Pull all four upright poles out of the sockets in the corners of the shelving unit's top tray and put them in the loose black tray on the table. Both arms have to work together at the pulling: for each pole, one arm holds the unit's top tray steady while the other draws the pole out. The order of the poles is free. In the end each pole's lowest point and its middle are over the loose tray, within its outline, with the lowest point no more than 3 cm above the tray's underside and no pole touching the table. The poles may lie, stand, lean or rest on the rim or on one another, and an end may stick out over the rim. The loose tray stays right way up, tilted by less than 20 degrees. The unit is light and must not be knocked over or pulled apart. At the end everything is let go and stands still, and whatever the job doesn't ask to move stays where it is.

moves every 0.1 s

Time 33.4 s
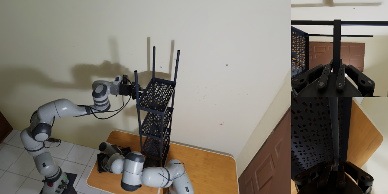C542 R436884495520589541477463590016e480761388 L501695487598500482500400500028e340719440

R500500499500499500516
R500500499500500500516
R501499500500500500508
R499492496
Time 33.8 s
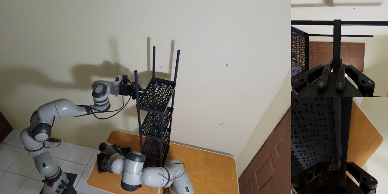C542 R436884495520589541477463590032e480760387 L501695487598500482500400500028e340719440

R497484492
R497468486500502500500
R498458482501503501500
R502448481503504503500
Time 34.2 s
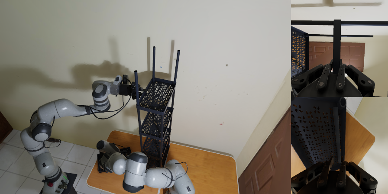C542 R434870490519589541480462590032e486753382 L501695487598500482500400500028e340719440

R506445481504506505500
R512444483504508506500
R515444484505509507500
R517444486505510508500
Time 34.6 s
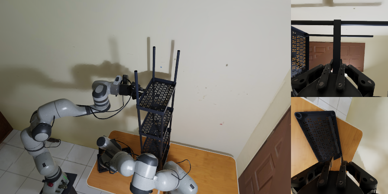C542 R437846484514588545496455589032e499741372 L501695487598500482500400500028e340719440

R517445484505510508500
R517445484504509508500
R517445484504508509500
R516446482503508509500
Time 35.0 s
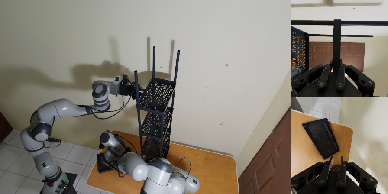C542 R443822478508587549514451586032e514734360 L501695487598500482500400500028e340719440

R516447482503508509500
R515446481503507509500
R515447481503506510500
R515448480502506510500
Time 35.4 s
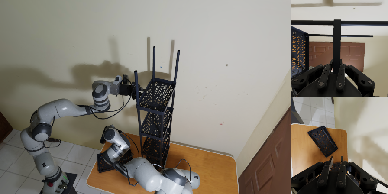C542 R448799470500585552530450581032e528735348 L501695487598500482500400500028e340719440

R515448480501506510500
R514448479501505510500
R513447478502505510500
R513448477502505510500
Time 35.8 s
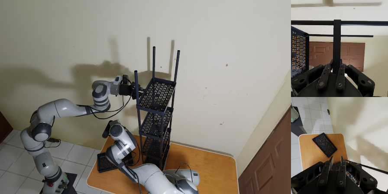C542 R453776462491583555544454577032e538740338 L501695487598500482500400500028e340719440

R512449477502505510500
R512449477502505511500
R512450476502504511500
R512450474502504510500e519510489
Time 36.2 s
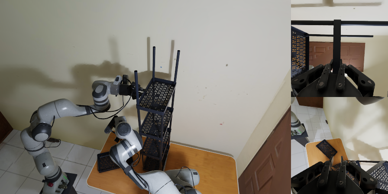C542 R457754452481579559556459572032e545746331 L501695487598500482500400500028e340719440

R512450474502504510500
R512449476503505511500
R513449477503505511500
R515450478503504511500
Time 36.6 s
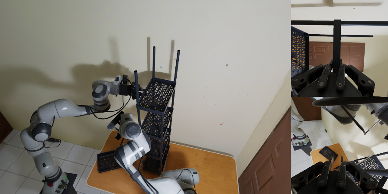C542 R462731442473571564566466566032e550749327 L501695487598500482500400500028e340719440

R517449481503504512500
R521449487503504513500
R522449490503504513500
R525449495504504513500
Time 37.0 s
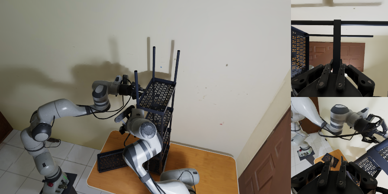C542 R471708437463561570576476561032e552751326 L501695487598500482500400500028e340719440

R527449499504505513500
R528451504504505514500
R529452507504504514500
R531453512504504513500
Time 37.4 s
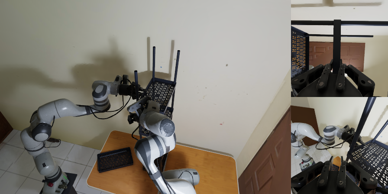C542 R483687439456548576583489554032e552750327 L501695487598500482500400500028e340719440

R531454514504504513500
R523463520503504512500
R515473525503503510500
R506487517501502505500
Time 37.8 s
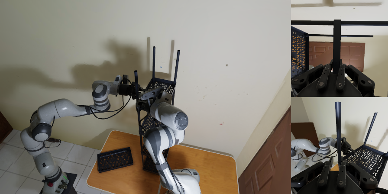C542 R492672447454537581587499550032e552746330 L501695487598500482500400500028e340719440

R502496505
R500500496
hold
R501502501
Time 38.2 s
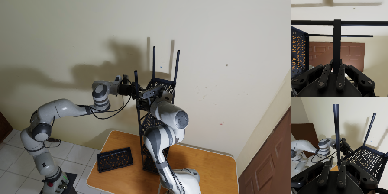C542 R492672447454537581587500550032e552745330 L501695487598500482500400500028e340719440

hold
hold
hold
R497503509501500500518
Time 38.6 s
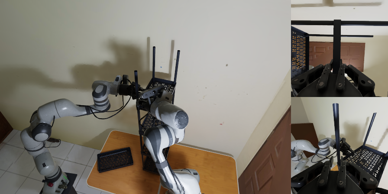C542 R492672447454537581587500550033e552745331 L501695487598500482500400500028e340719440

R493507516501500500518
R491508518500500500515
R493505513500500500505
R495502508
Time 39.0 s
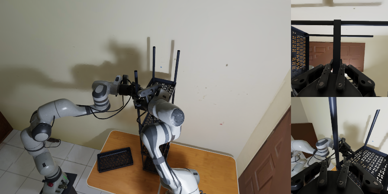C542 R489675453454537581587500550050e551744331 L501695487598500482500400500028e340719440

R495503507
R496503507
R498501505
R497501504
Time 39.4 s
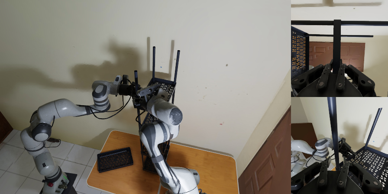C542 R488676456454537581587500550050e550744332 L501695487598500482500400500028e340719440

R496502505
R495503507
R497502506
R498500503
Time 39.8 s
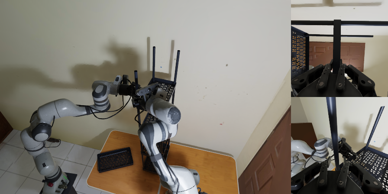C542 R487677458454537581587500550050e550743332 L501695487598500482500400500028e340719440

hold
hold
hold
R500500500500499500460 L500506500
R500500500500500500460 L500511500
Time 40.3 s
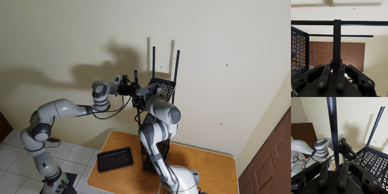C542 R486677458453536581587500550041e550743332 L501695487598500482500400500028e339719440

R500500500500500500460 L500515500
R500500500500500500464 L501520499
R500500500500500500474 L501522499
R502499501500500500483 L502525499
